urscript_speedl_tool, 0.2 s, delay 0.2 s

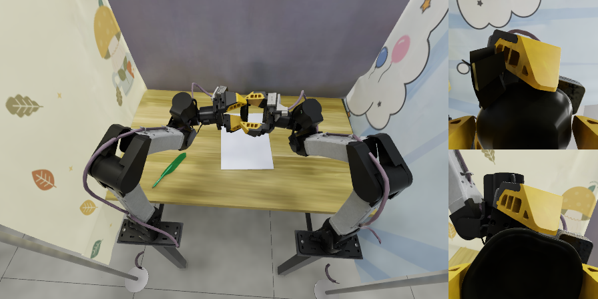R 68 529 495, -98 -16 9, 14 -31 94, 74. L 62 531 498, 99 -13 3, -13 -99 -3, 73. Camera 831, 1 83 56, 100 -1 0

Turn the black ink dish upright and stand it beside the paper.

speedl(in_tool([-0.004, -0.006, -0.001, 0.00, 0.00, 0.00]), a=5) # right
rq_move(67) # right
speedl(in_tool([0.001, 0.002, 0.001, 0.00, 0.00, 0.00]), a=5) # left
rq_move(0) # left
